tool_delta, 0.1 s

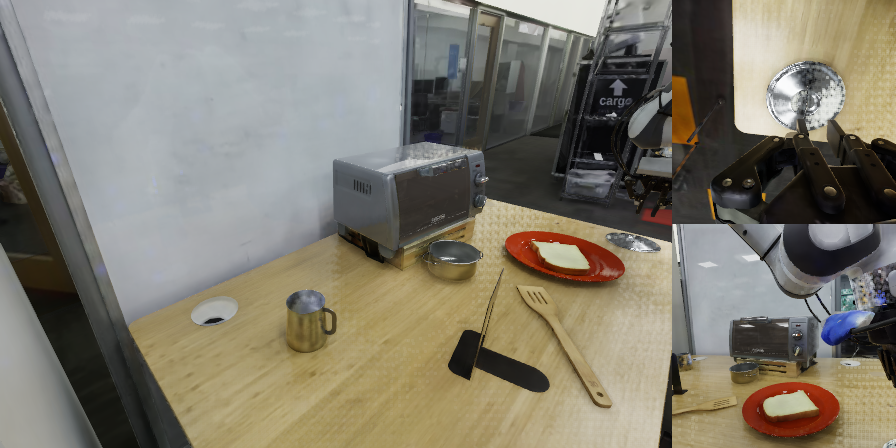R 822 337 810, 14 97 18, -78 0 63, 27. Camera 444, 0 41 91, 100 1 0

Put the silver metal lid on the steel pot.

R500500512500500500499
